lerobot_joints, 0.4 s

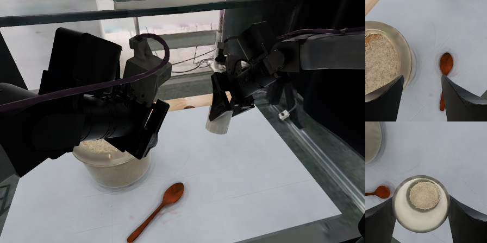R joints 19 97 75 -30 -20 10, 373 -115 147, 43 51 -75, 36 -86 -38, 64. L joints -41 64 59 -31 1 11, 252 98 235, 60 -54 -58, -74 -66 -14, 52. Camera -88 104 552, 74 -18 -65, -24 -97 0
{"right_j1.pos": 19.1, "right_j2.pos": 97.4, "right_j3.pos": 74.9, "right_j4.pos": -29.9, "right_j5.pos": -19.7, "right_j6.pos": 10.5, "right_grip.pos": 73, "left_j1.pos": -40.9, "left_j2.pos": 63.8, "left_j3.pos": 59.2, "left_j4.pos": -31.1, "left_j5.pos": 0.8, "left_j6.pos": 10.9, "left_grip.pos": 60}

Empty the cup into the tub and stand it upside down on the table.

{"right_j1.pos": 21.3, "right_j2.pos": 103.5, "right_j3.pos": 89.3, "right_j4.pos": -38.1, "right_j5.pos": -30.6, "right_j6.pos": 22.9, "right_grip.pos": 26, "left_j1.pos": -35.0, "left_j2.pos": 57.5, "left_j3.pos": 48.4, "left_j4.pos": -15.8, "left_j5.pos": 8.7, "left_j6.pos": 10.8, "left_grip.pos": 70}
